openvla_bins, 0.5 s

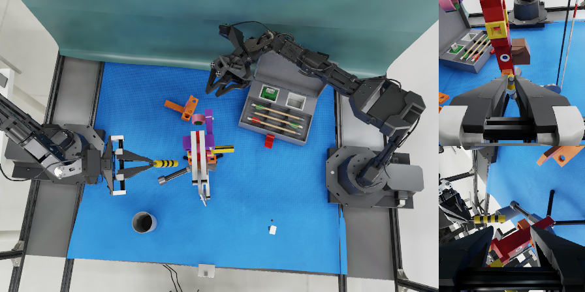R -16 -153 863, -70 54 46, 55 2 83, 42. L -186 46 818, 97 -4 25, 8 99 -13, 6. Camera 1047, 1 -25 -97

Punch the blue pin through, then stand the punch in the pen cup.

127 128 126 64 129 161 163 132 91 129 134 154 104 0
